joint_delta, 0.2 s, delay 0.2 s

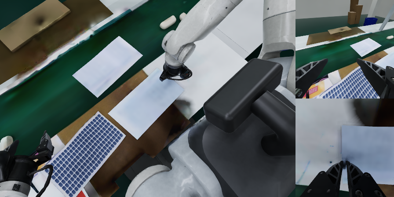R joints -144 61 115 -123 -12 -13 37, 296 -164 39, 0 -4 -100, -9 100 -4, 9. L joints 129 -42 -152 -122 -39 53 -49, 357 401 245, 76 -32 -57, -39 -92 0, 82. Camera 92 163 752, 25 -22 -94, -66 -75 1

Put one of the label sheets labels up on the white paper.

R666581536450691466704491
